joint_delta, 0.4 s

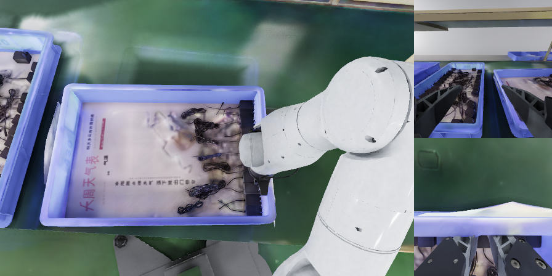R joints -134 67 84 -127 -92 -21 -8, 256 -309 52, -6 -17 -98, -94 35 0, 17. L joints 104 -70 -149 -118 -11 38 -73, 360 410 262, 90 -35 -25, -36 -93 -2, 79. Camera 145 -59 868, 31 -17 -93, -35 -93 5

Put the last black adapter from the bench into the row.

R542509501485504491473512
